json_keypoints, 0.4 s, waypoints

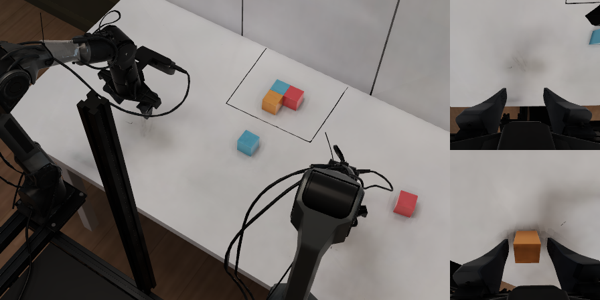R 262 -264 24, -2 0 -100, 61 -79 -1, 73. L 255 243 135, 7 -1 -100, -2 -100 1, 72. Camera -371 -396 1270, 47 29 -84, 53 -85 0
{"right": {"points": [264.1, -264.1, 144.1, 233.4, -227.5, 24.6, 289.8, -301.2, 23.6]}, "left": {"points": [247.1, 244.9, 255.2, 253.9, 197.3, 136.0, 256.1, 289.1, 134.9]}}

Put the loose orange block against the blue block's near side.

{"right": {"points": [263.2, -264.2, 143.4, 250.1, -250.8, 23.6, 271.0, -278.2, 23.2]}, "left": {"points": [247.1, 245.0, 255.2, 253.9, 197.2, 136.0, 256.2, 289.5, 134.9]}}
